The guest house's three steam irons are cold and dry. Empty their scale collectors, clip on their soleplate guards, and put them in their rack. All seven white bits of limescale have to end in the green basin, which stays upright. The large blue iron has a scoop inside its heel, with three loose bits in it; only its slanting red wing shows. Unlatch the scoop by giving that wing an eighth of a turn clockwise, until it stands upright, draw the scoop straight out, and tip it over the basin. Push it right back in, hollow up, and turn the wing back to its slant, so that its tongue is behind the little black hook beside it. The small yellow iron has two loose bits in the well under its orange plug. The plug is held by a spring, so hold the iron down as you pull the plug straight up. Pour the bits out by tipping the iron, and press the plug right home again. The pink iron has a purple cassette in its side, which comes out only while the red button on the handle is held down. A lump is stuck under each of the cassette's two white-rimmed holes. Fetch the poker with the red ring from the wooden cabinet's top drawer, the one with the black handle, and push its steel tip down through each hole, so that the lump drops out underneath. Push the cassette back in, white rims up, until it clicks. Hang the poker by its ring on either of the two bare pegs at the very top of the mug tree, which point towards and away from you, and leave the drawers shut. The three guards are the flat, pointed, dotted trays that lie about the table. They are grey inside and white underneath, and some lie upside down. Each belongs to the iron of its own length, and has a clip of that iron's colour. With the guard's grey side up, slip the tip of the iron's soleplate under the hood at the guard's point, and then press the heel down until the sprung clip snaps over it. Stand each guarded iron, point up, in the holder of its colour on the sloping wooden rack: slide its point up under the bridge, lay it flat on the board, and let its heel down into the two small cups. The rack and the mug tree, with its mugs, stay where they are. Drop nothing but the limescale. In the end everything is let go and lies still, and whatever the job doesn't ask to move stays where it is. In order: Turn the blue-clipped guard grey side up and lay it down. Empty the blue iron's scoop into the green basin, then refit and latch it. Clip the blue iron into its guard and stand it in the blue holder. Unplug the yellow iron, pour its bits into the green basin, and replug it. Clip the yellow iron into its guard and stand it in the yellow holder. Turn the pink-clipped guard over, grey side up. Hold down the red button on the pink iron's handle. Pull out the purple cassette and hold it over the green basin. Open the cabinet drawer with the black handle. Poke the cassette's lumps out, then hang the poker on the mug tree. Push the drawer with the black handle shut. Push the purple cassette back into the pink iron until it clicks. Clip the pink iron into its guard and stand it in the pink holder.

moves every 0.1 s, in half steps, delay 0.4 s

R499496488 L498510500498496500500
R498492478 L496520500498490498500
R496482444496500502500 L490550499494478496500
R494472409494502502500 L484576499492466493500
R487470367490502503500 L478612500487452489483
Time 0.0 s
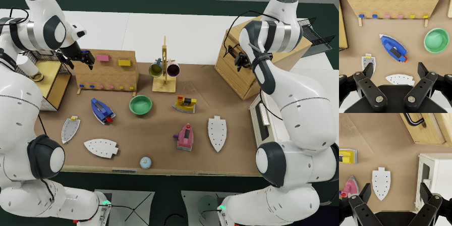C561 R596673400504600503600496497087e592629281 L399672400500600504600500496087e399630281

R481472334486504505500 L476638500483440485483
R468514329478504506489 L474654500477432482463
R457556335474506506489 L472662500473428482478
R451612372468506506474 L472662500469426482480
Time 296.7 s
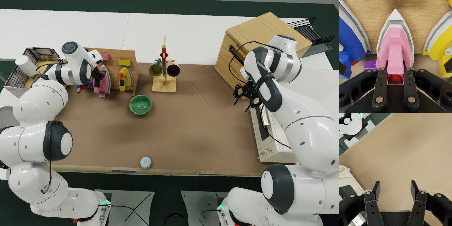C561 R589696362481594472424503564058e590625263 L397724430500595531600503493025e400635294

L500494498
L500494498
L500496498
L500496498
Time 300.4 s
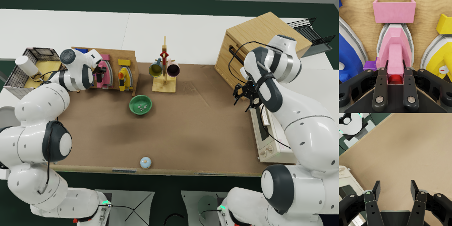C561 R589696362481594472424503564058e590625263 L398721439504586551600500492025e399635293

L500512504510500499490
L500510504510500501490
L502510504510500501490
L502508504508500501490
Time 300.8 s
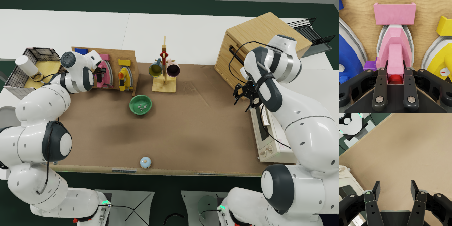C561 R589696362481594472424503564058e590625263 L398721440504583555600500492025e399635293

L502508504508500499490
L502506504
L502504504
L502502504
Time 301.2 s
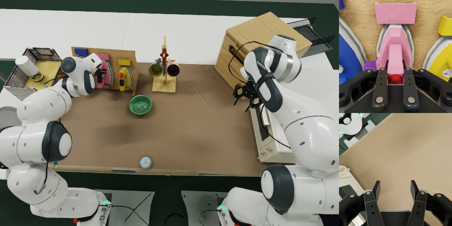C561 R589696362481594472424503564058e590625263 L398722440504580560600501493025e399635293

L502500506
L502500506
L502500504
L500502504
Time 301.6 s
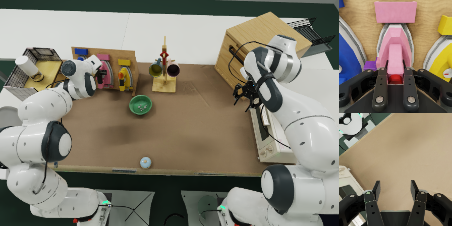C561 R589696362481594472424503564058e590625263 L398723440504579562600500493025e399635293

L500502504
L500504504
L500506504504500500490
L500508502
L500512496
L499516490
L499520488502500500490
L499520486
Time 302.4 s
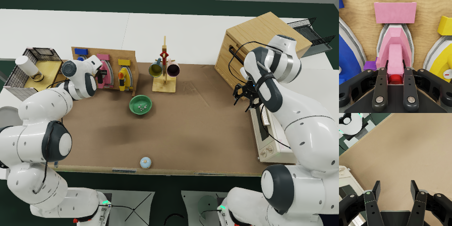C561 R589696362481594472424503564058e590625263 L398723441504578563600500493025e399635294

L499520486
L501516488
L501510492
L501508492
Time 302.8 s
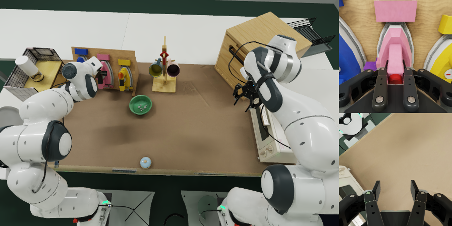C561 R589696362481594472424503564058e590625263 L398725440504577564600500493025e399635294

L501508492
L501508492
L501508492
L501508492
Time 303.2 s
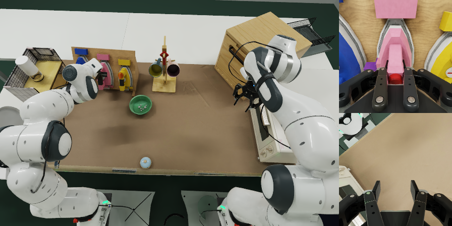C561 R589696362481594472424503564058e590625263 L398726440504576565600500493025e399635294

L501508492
L501508492
L501508492
L501508492
L501508492
L501508492
L501508492
L501508492
L501508492
L501508492
L500508494
L502508494
L502508494
L502508494
L502506496498502500514
L502502498500500500510
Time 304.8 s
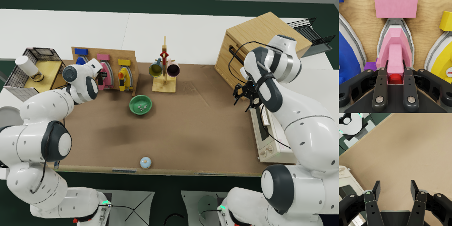C561 R589696362481594472424503564058e590625263 L398726439504576565600501493025e399635294

L502500500500500500533
L502496504500500500528
L501484512504500500521
L501476516504500500509
L501476516
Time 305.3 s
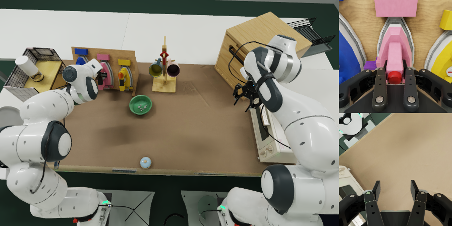C561 R589696362481594472424503564058e590625263 L398727439504576564600501493033e399635294

L501476516
L499468508
L500462502
L497446484
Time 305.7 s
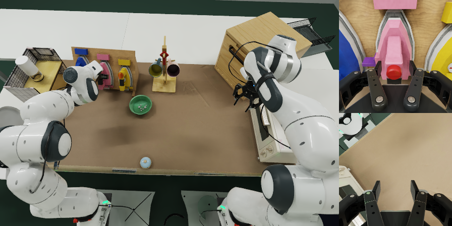C561 R589696362481594472424503564058e590625263 L398729437504577563600501492057e399635294

L496436466
L495410452
L494390441
L493376429
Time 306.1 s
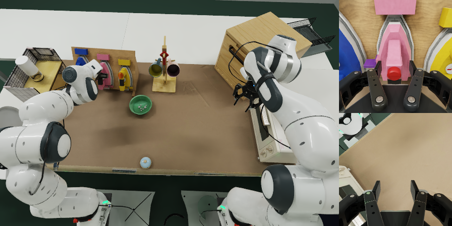C561 R589696362481594472424503564058e590625263 L398725438504576565600501492057e399634292

L495374420
L497400400
L498426386
L498452384
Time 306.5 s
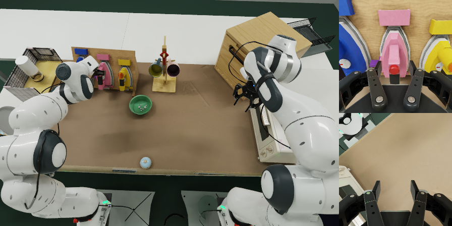C561 R589696362481594472424503564058e590625263 L398715434505575566600501491057e399631285

L496466387
L494474405
L495478421
L494482443
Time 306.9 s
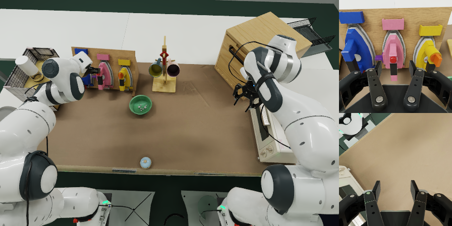C561 R589696362481594472424503564058e590625263 L398697421505575566600501490057e399627266

L495488462
L494492478
L493496489
L492496497
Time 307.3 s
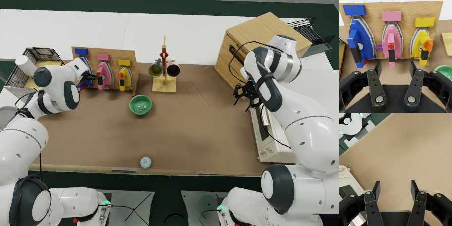C561 R589696362481594472424503564058e590625263 L398693407505575565600501490057e400627251

L492496501
L492494503
L494494504
L498494504
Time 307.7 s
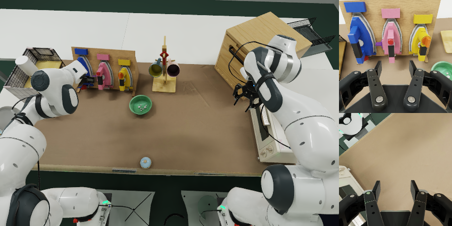C561 R589696362481594472424503564058e590625263 L399692403505575565600501490057e400628246

L500494504
L504494504
L504494504
L504496504
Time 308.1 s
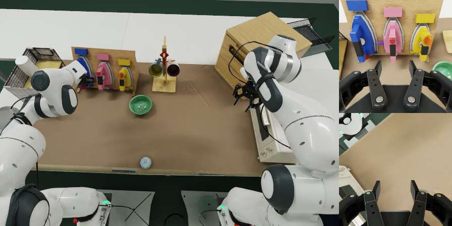C561 R589696362481594472424503564058e590625263 L397692403504576565600501492057e400628246

L504500504
hold
hold
hold
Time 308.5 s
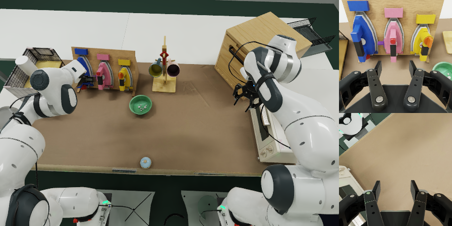C561 R589696362481594472424503564058e590625263 L397692403504576565600501493057e400628246

hold
hold
hold
hold
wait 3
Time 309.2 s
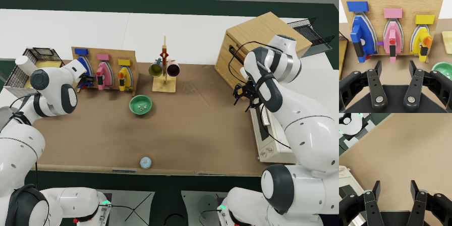C561 R589696362481594472424503564058e590625263 L398691403504576565600501493057e400628246

hold
hold
hold
hold
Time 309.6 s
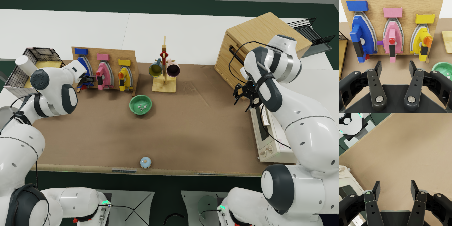C561 R589696362481594472424503564058e590625263 L398692403504576565600501493057e400628247

hold
hold
hold
hold
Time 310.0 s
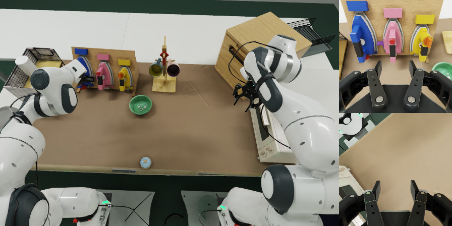C561 R589696362481594472424503564058e590625263 L398692403504576565600501493057e400628247

hold
hold
hold
hold
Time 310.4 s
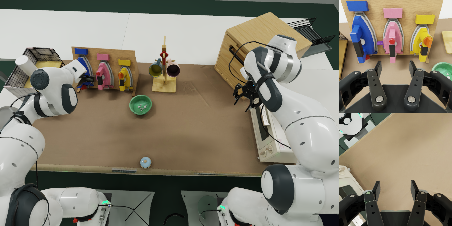C561 R589696362481594472424503564058e590625263 L398692403504576565600501493057e400628247

done
